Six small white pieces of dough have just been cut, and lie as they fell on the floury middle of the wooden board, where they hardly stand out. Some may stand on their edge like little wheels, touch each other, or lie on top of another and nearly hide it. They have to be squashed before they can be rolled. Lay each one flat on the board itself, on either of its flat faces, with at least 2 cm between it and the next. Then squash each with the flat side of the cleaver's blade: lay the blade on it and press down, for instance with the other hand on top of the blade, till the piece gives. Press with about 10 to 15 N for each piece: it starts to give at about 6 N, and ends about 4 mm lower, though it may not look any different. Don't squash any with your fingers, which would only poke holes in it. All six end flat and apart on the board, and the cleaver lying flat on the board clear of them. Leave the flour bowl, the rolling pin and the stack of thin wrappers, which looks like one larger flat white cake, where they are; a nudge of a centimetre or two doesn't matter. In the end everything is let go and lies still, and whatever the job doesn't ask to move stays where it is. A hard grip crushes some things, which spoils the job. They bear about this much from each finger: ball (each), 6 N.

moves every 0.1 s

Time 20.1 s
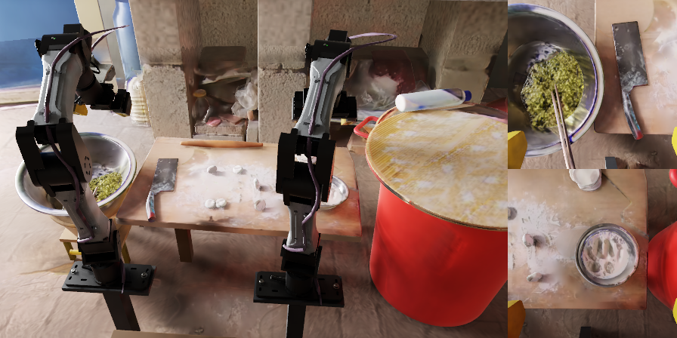C538 R541633472506588548600498491094 L404633484502588548600502493094

R492513499497497500486 L510510506498498499489
R484526498494494499486 L519519512496496499489
R478537496491491499492 L526527517494494498494
R484525496494494498500 L518520514496493498500
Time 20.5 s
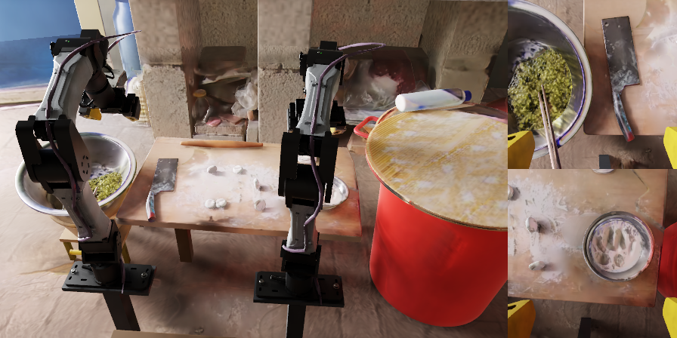C538 R536642471502591540600499499081 L411639487503590543600500492084

R486522497495495497485 L516519515497491498489
R485524497495494497485 L518519516497490498489
R480534495492493497492 L525525519496490498494
R486525496494495498500 L518521515496491498500
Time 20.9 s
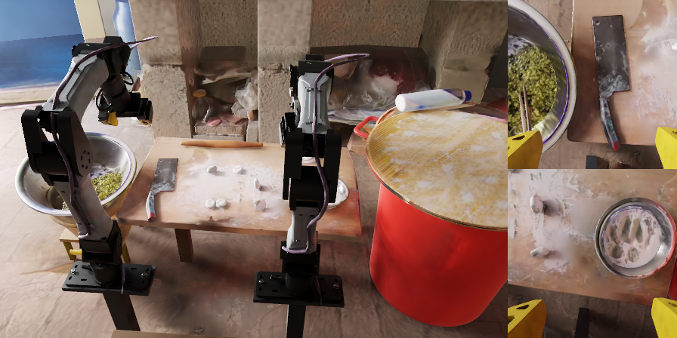C538 R530651470500594533600497508067 L418646491502592539600498498073

R487525497495496498485 L517521514496490498489
R486527498495495498485 L518520515497490498489
R480536496492493498492 L524525518495490498494
R485526496493495498500 L519521513496492498500
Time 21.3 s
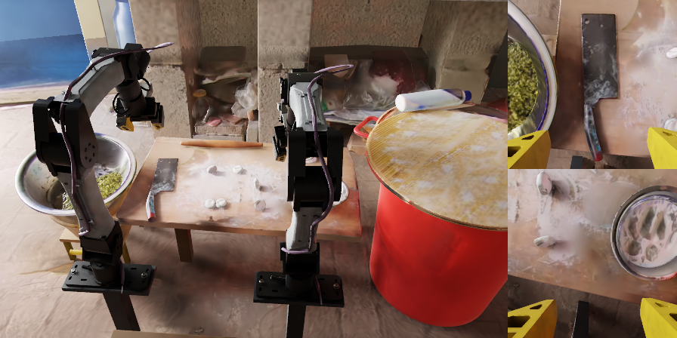C538 R524660469499596527599496516053 L425653496502594534600497504063

R486527498493496498485 L518522513495491499489
R485531498492495498485 L519520514496490499489
R480540495490493498492 L525525517495491498494
R486530495492495498500 L519518514497493498500
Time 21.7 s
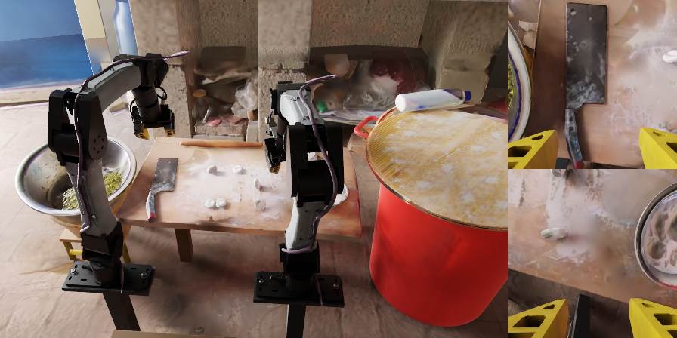C538 R518670469499598519597497525039 L432663500501596527599496511052

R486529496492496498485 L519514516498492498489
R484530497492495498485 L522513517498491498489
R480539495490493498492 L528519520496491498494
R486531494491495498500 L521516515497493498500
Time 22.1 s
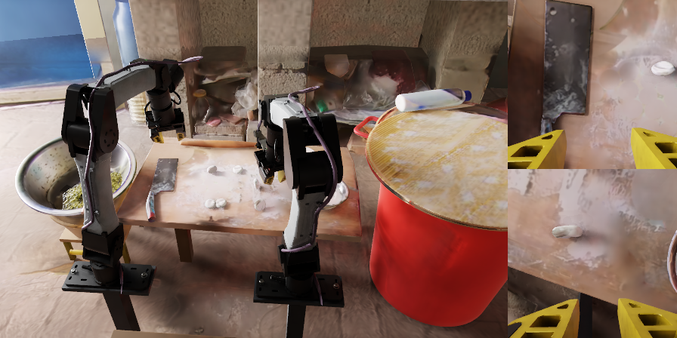C538 R512680468499599510595498532024 L439669505501597523599495516042

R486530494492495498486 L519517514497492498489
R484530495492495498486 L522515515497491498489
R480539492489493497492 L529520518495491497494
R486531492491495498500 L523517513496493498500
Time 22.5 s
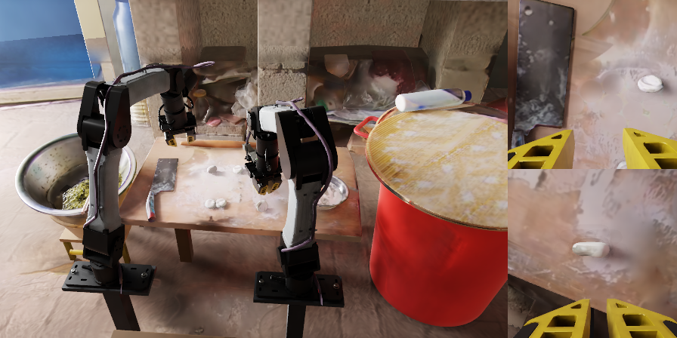C538 R506689468500600503592499540010 L446676510501598520597495523031

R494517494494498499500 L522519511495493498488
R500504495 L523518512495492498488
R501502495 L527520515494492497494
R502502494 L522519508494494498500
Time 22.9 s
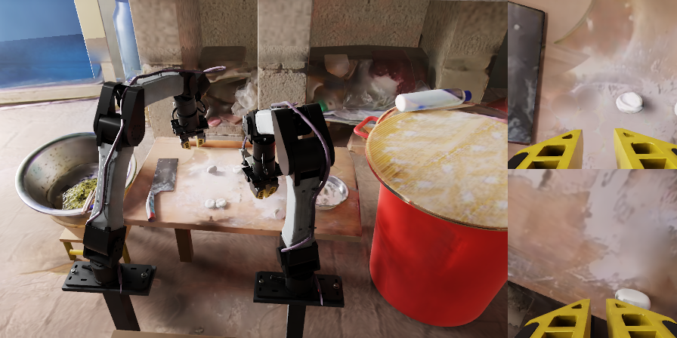C538 R505692468500600502591499541009 L454683516502599517596493529020

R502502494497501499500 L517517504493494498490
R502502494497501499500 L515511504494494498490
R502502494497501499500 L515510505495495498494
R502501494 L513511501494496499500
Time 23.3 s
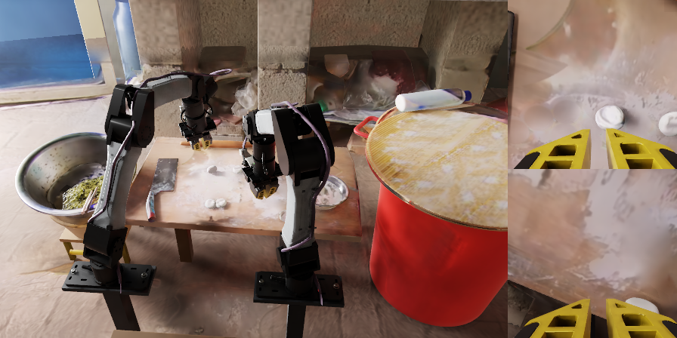C538 R505692468500600502592499540009 L458687520504599515594492533009

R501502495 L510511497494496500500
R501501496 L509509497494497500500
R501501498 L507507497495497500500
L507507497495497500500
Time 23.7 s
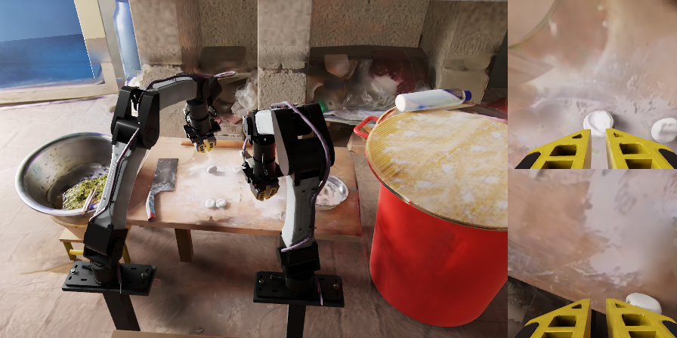C538 R506692467501600500592499540009 L461690521504599513593491535009

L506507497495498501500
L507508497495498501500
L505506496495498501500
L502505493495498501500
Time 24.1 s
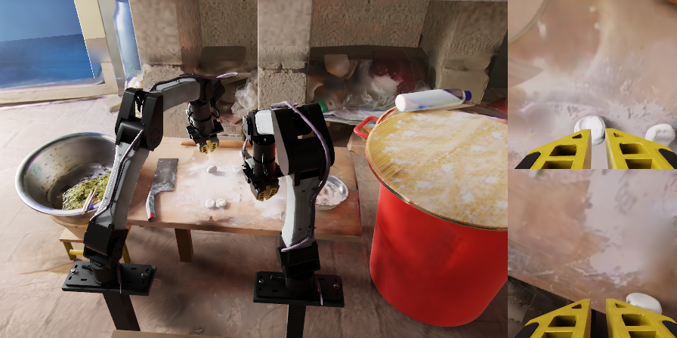C538 R506692467501600500592499540009 L463691522504599512593491536009

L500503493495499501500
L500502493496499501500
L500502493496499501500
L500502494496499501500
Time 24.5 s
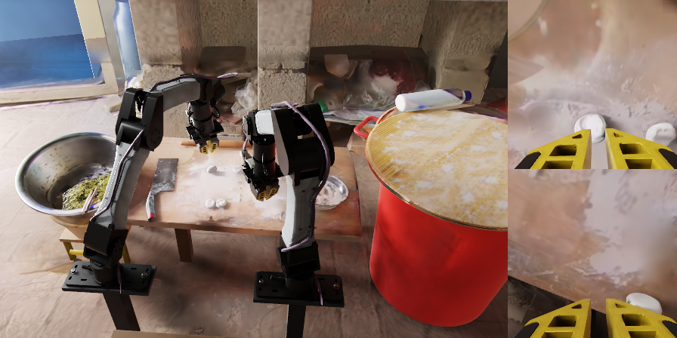C538 R506692467501600500592499540009 L463691522504599511593492537009

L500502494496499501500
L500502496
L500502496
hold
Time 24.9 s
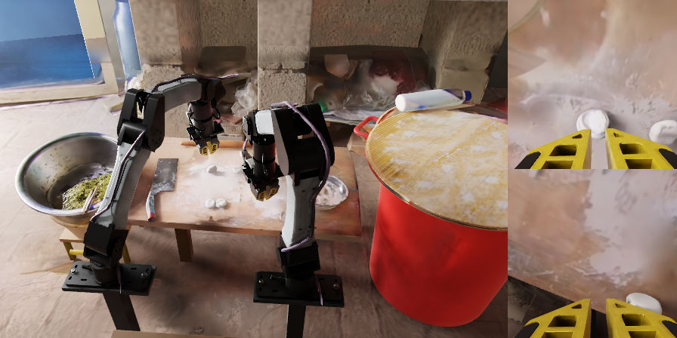C538 R506692467501600500592499540009 L463692520503600508592494538009

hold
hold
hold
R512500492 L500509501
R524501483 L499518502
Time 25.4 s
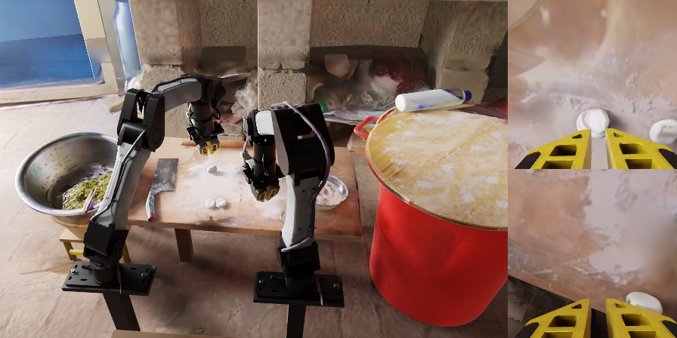C538 R507693465501600498592500539009 L463693520503600508592494538009

R523499484 L499519502
R526494485503498500500 L499522501
R527493485504497501500 L499523502
R523496485503497500500 L499520501
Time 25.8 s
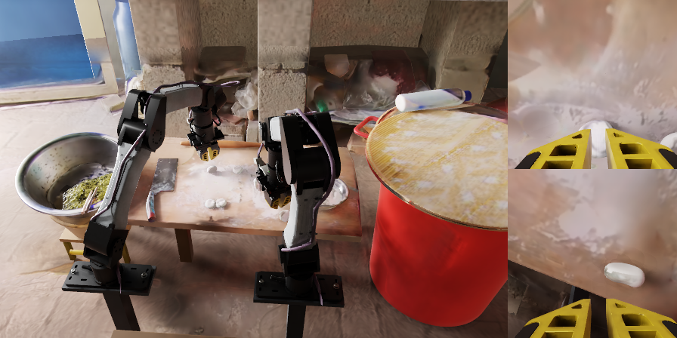C538 R516693459501600498593500537009 L463698520503600507592495538009

R522499486502497500500 L501514497
R521502487502496500500 L504509493
R516511490502496500500 L507506488
R510516496503497500500 L509500485
